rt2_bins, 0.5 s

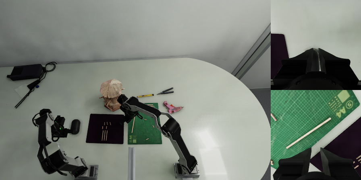R 303 35 55, 0 14 -99, -72 69 9, 20. L 192 428 95, -1 0 -100, 2 100 0, 12. Camera -106 -19 1015, 56 0 -83, -2 -100 -2

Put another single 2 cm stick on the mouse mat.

0 139 86 123 114 128 181 197 128 128 128 128 128 128 220
